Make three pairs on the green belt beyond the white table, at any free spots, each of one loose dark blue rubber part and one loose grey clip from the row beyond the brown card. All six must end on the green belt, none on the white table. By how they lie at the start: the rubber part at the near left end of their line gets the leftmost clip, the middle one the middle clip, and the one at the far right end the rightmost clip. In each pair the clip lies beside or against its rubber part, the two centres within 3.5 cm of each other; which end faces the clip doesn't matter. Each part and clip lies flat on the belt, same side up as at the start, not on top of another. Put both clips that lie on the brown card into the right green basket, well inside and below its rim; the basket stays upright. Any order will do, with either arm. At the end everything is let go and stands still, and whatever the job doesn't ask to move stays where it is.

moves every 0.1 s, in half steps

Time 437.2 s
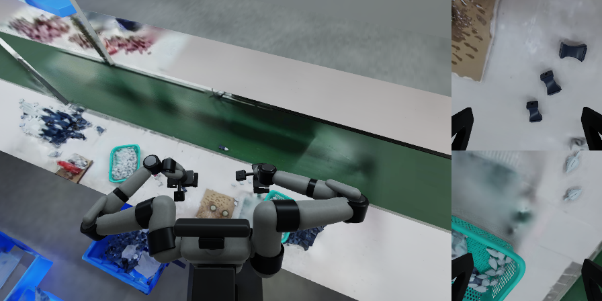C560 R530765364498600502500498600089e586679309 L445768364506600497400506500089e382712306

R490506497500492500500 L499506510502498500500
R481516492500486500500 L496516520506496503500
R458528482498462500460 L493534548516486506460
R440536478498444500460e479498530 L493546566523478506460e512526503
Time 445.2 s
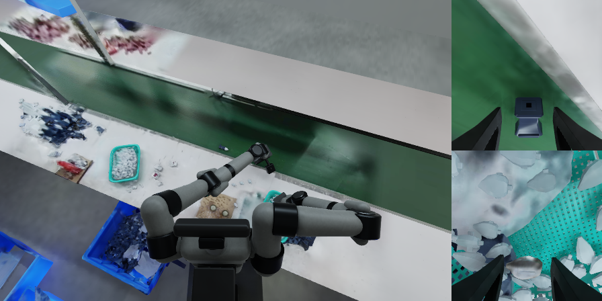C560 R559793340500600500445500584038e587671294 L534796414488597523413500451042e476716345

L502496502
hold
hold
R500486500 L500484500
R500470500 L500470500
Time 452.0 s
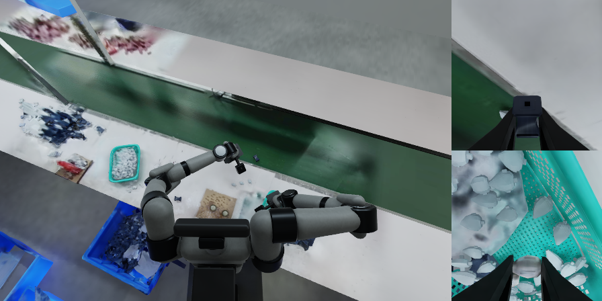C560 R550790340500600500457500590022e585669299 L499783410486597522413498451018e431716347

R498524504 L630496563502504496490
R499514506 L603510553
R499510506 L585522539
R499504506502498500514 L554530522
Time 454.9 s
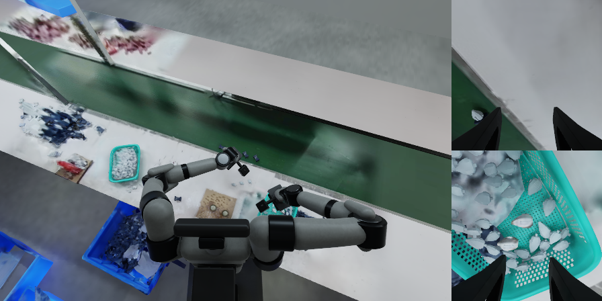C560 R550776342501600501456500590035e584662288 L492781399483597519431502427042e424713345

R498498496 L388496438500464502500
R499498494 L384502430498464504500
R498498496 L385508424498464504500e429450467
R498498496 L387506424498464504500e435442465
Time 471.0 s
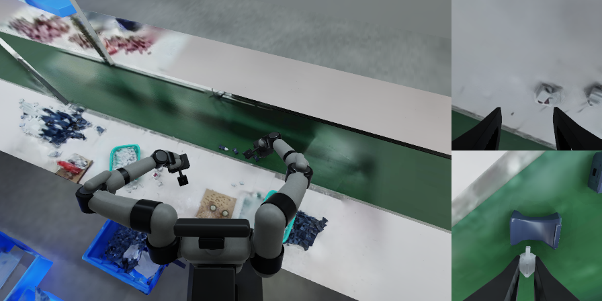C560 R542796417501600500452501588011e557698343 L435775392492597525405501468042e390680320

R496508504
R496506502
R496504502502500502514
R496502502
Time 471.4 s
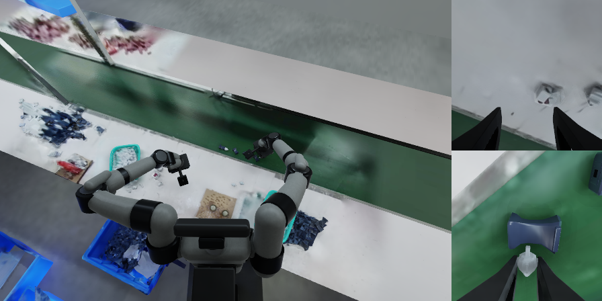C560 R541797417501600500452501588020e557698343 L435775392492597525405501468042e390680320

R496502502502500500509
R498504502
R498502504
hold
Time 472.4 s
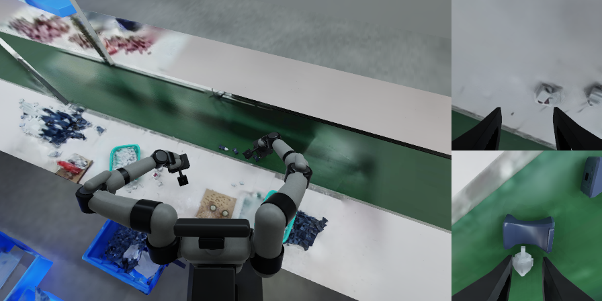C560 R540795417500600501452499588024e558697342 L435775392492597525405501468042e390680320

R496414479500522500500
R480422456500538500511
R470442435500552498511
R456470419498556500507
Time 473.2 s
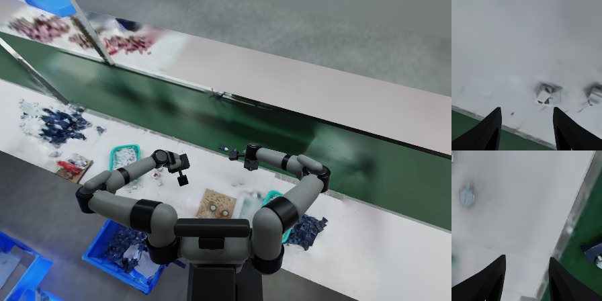C560 R523781391500600502522498598035e568688335 L435775392492597525405501468042e390680320

R447512410496548502500
R456526423496536502500
R466538436496524502500
R482540458494512501500
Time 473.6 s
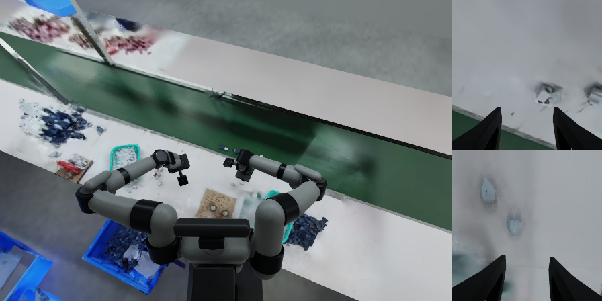C560 R516785379501600502544498590035e569702334 L435775392492597525405501468042e390680320

R484532476494502503500
R490512495
R496504500e495490506
Re498488504
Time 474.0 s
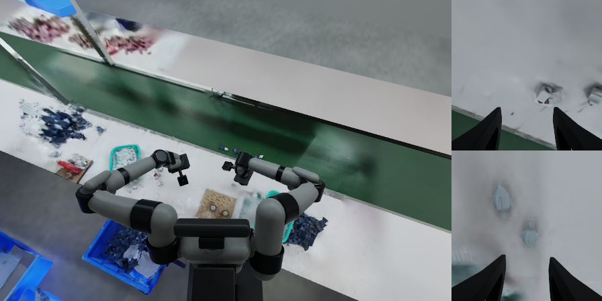C560 R514789377500600499544501590035e568705334 L435775392492597525405501468042e390680320

R498496500
R498494504
R498494504
R498496502
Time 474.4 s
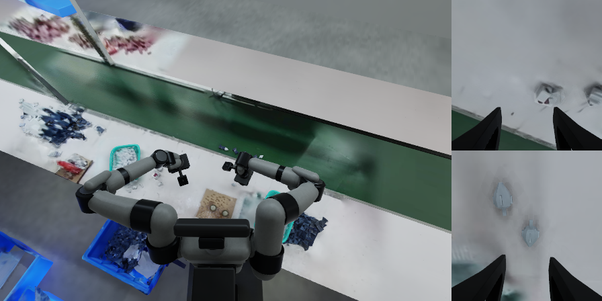C560 R514789377500600499544500590035e568705334 L435775392492597525405501468042e390680320

hold
hold
hold
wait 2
R498506502
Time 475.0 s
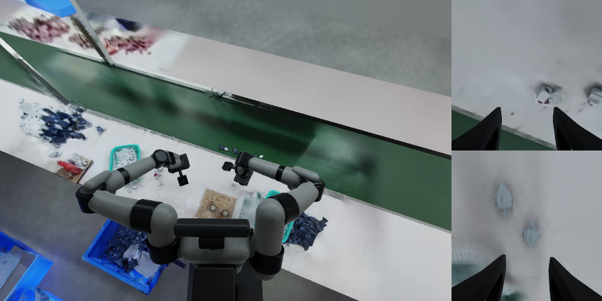C560 R514788377500600499544501590035e568705334 L435775392492597525405501468042e390680320

R498514504
R498526504
R499532506
R500534498e487502507
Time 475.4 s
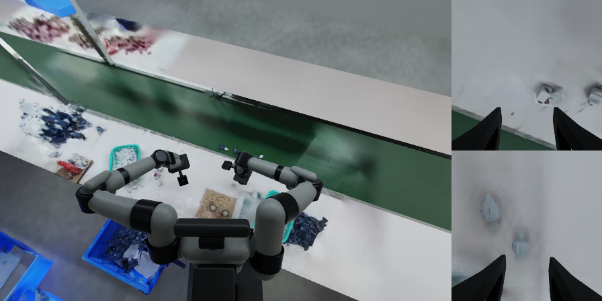C560 R513792379499600500545500590035e567706335 L435775392492597525405501468042e390680320

R501530494e489498507
R502518498
R501508508
R502508504502500498488
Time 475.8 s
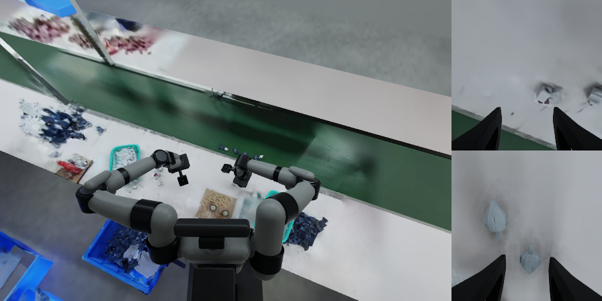C560 R513796377499600499544502590033e565706336 L435775392492597525405501468042e390680320

R504506502502500498488
R504506502502500498480e495488506
R504504502502500498487e495486506
R504500500500500498493
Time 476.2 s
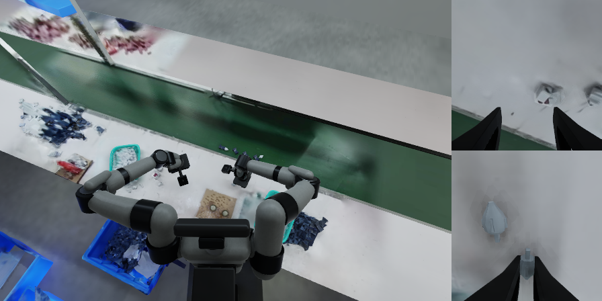C560 R513797377499600499544501590011e565705336 L435775392492597525405501468042e390680320

R504498504
hold
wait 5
R500488500
R500474500
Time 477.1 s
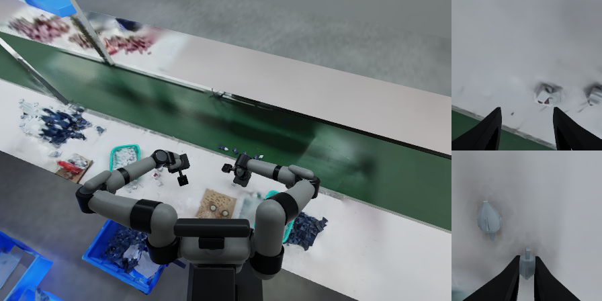C560 R513796378499600500544501590012e565703336 L435775392492597525405501468042e390680320

R506450517500486498500
R515432534500472498500
R527438571504458498500
R533454594504450498500
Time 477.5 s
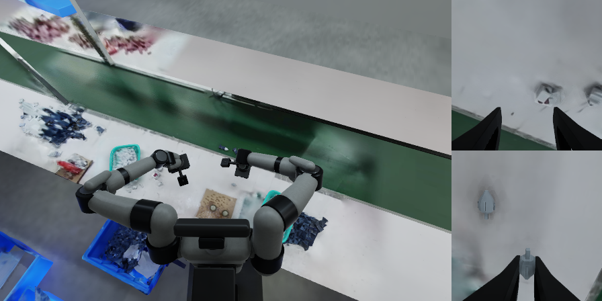C560 R515786387499600499522501598012e563690338 L435775392492597525405501468042e390680320

R540474599502446496500
R527482593502444498500
R523494589500442500500
R528502585498444498500
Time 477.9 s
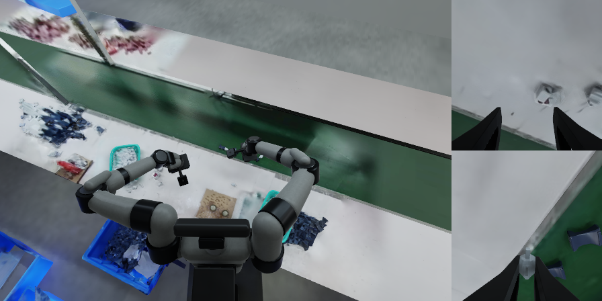C560 R522782407500600501481499598012e558684341 L435775392492597525405501468042e390680320

R528508585498450498500
R518512582498452500500
R510532555496466500500
R507546535496478500500
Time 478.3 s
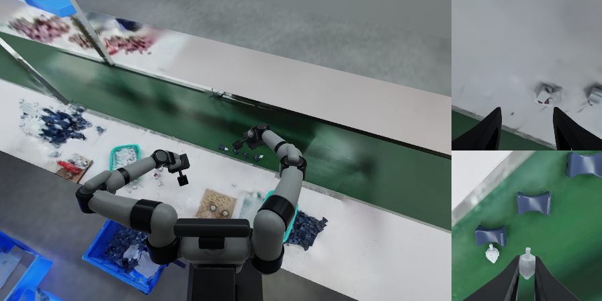C560 R528784424500600502454498589012e550689346 L435775392492597525405501468042e390680320

R497544512496488502500
R492538495
R493522493
R494510495
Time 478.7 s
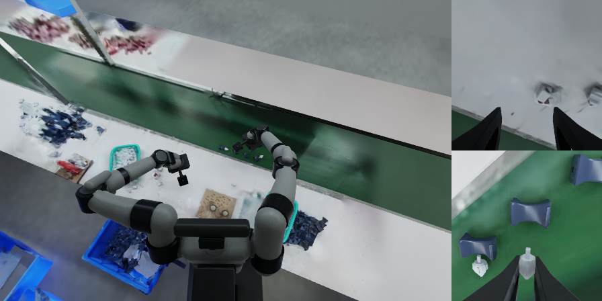C560 R527789424500600500451500587012e546694348 L435775392492597525405501468042e390680320

hold
hold
hold
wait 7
R498506500
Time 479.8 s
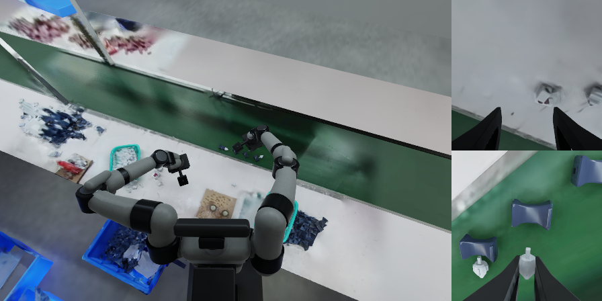C560 R527790424500600500451500587012e546695348 L435775392492597525405501468042e390680320

R496514500
R494522497
R492526497
R492524499
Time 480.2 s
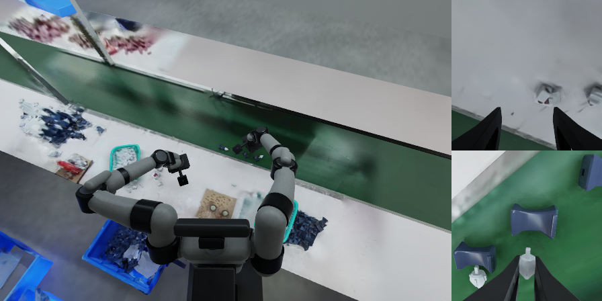C560 R527794424500600500452501587012e545697348 L435775392492597525405501468042e390680320

R492522501
R492514501
R492512499
R494506501
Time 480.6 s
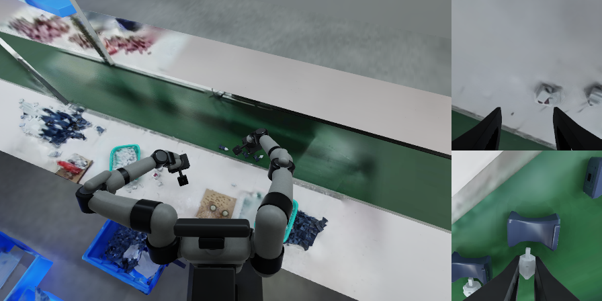C560 R527797423500600500451501587012e543699349 L435775392492597525405501468042e390680320

R494504501
R494502501502500500504
R494500501
R496500502500500500512
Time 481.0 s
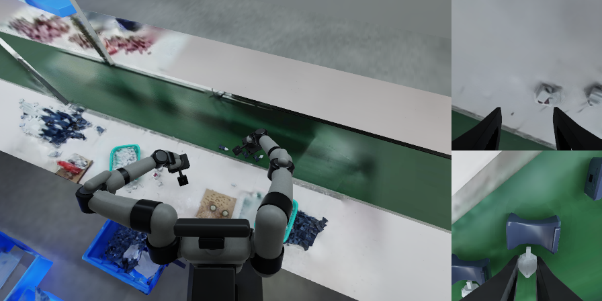C560 R527797424500600500451500587016e543699349 L435775392492597525405501468042e390680320

R496500502500500502510
R496500500500500500506
hold
hold
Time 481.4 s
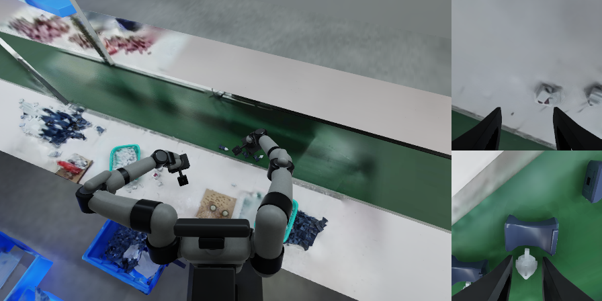C560 R527797424500600500451500587024e543699349 L435775392492597525405501468042e390680320

hold
hold
R506484505
R509470507
R499440490500510500500
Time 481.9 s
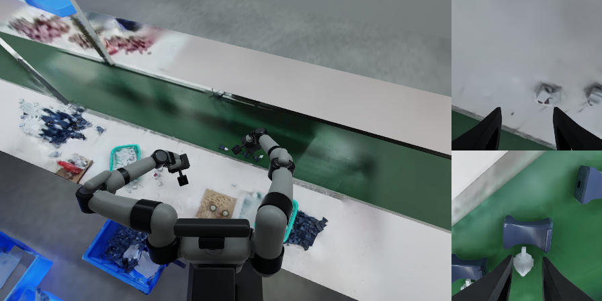C560 R525794423499600500452500588024e544697348 L435775392492597525405501468042e390680320

R496414476500520500500
R481424448500534500512
R475444427502546496512
R461474408500548498507
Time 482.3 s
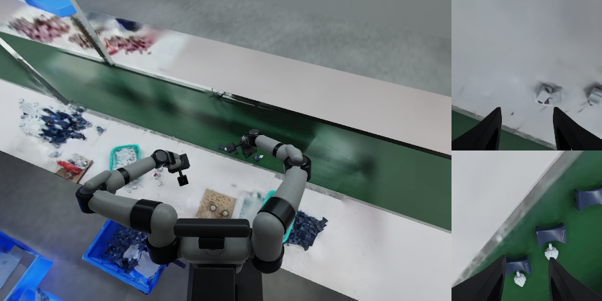C560 R519782411500600500477500597035e554685343 L435775392492597525405501468042e390680320

R455490405500550500500
R461494410500552500500
R457496409500552500500
R455504407500548500500
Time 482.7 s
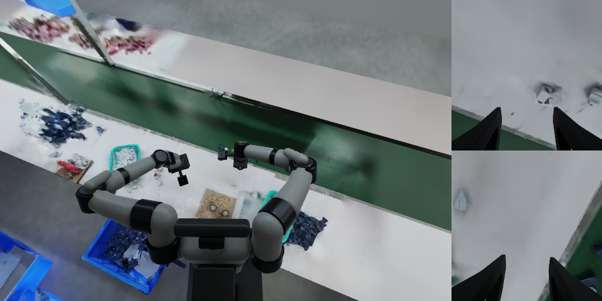C560 R509780393500600501515499599035e558686341 L435775392492597525405501468042e390680320

R452512403498544500500e523588494
R461528414496532500500e517600492
R469542429496522502500
R484542458496512502500
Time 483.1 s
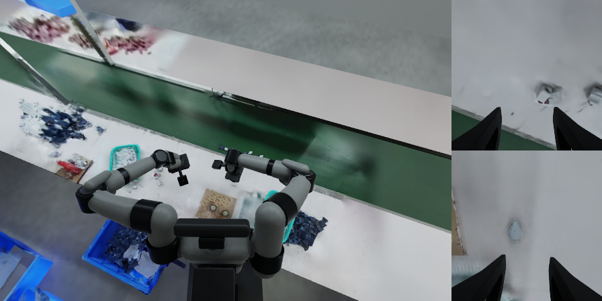C560 R503785378501600501536499593035e561701340 L435775392492597525405501468042e390680320

R486532480
R492514497e491492505
R492504501e493486505
R498498504
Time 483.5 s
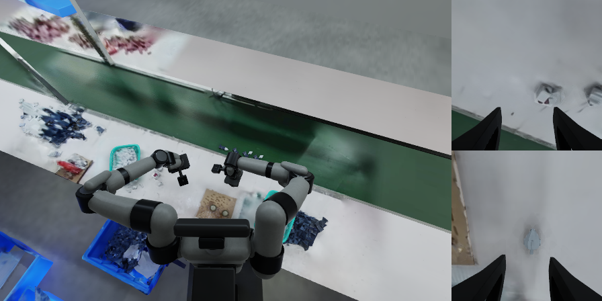C560 R502788375500600498536501593035e560704340 L435775392492597525405501468042e390680320

R495496508
R495498506
R495498506
R497498506
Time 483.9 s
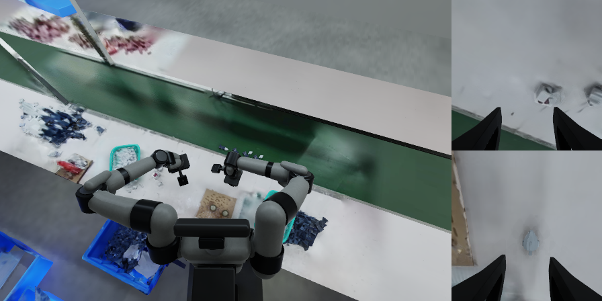C560 R502788376500600499536501593035e560703340 L435775392492597525405501468042e390680320

R498498504
hold
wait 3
R502508500
R502516500
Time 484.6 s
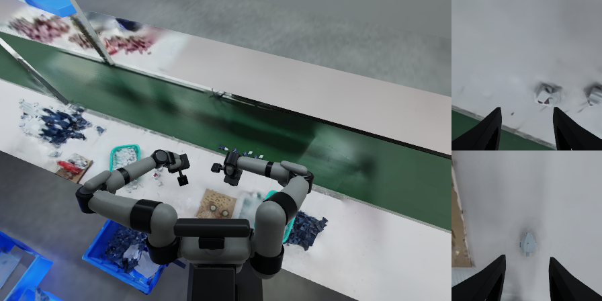C560 R502788377500600500537500593035e559703340 L435775392492597525405501468042e390680320

R502526500
R500532498e489498505
R499534490e489498505
R499526492
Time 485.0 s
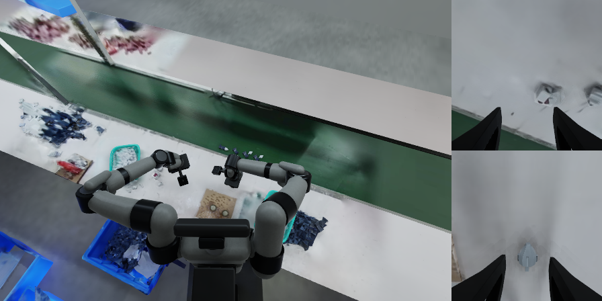C560 R502795376500600499536501593035e558704341 L435775392492597525405501468042e390680320

R496512504
R498514498
R500510498500498500488
R500508496498498500488
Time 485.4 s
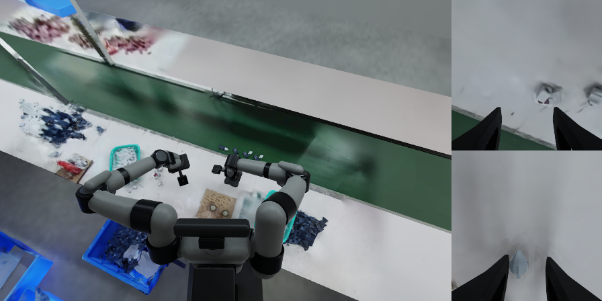C560 R502796378500600501536499593026e557704341 L435775392492597525405501468042e390680320

R499506494498498500480
R499506494498500500487
R499506492498500500493e496492504
R499504494e496490504
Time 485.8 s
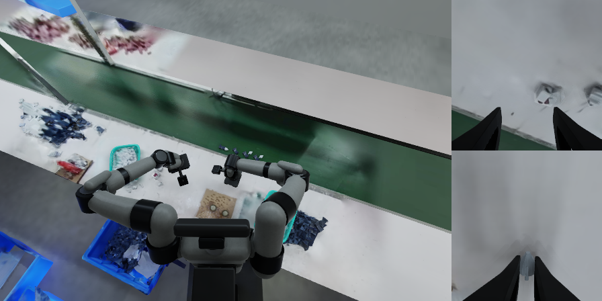C560 R502796378500600501536499593012e557704341 L435775392492597525405501468042e390680320

R499504494
R501504494
R500502496
R500502496
R500502496
R501502494
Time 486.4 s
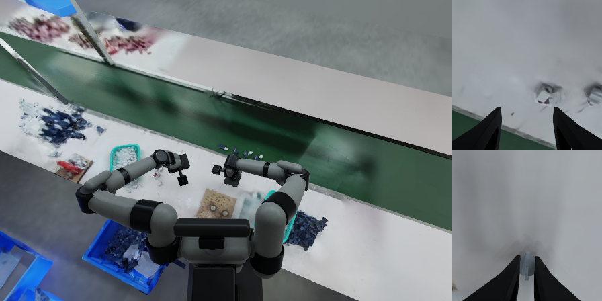C560 R502796378500600501536499593012e557703342 L435775392492597525405501468042e390680320

R500502496
R500502496
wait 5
R502488498
R500474498
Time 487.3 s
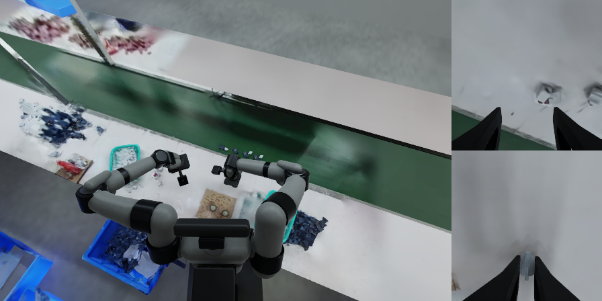C560 R501796377500600499536501593012e556701342 L435775392492597525405501468042e390680320

R506446525502486500500
R513422554504474500500
R524424603510462499500
R524442623510454499500
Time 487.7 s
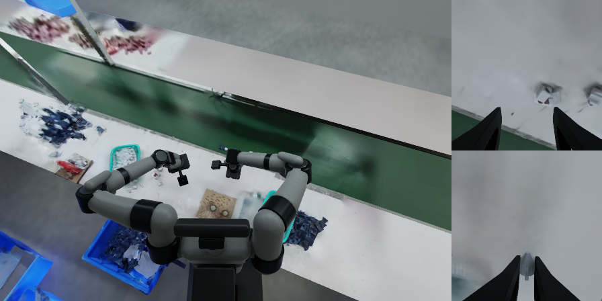C560 R504786386499600498516502599012e555689343 L435775392492597525405501468042e390680320

R530466624506452497500
R515476614504448500500
R513484612504446500500
R517488612504448498500
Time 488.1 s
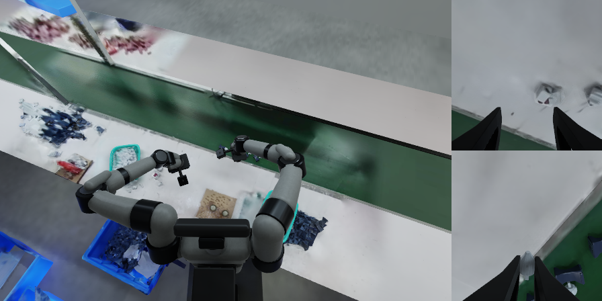C560 R508784405499600498483502599012e549683345 L435775392492597525405501468042e390680320

R515494610504452498500
R510502602502456500500
R505520573500468500500
R499532552500480500500
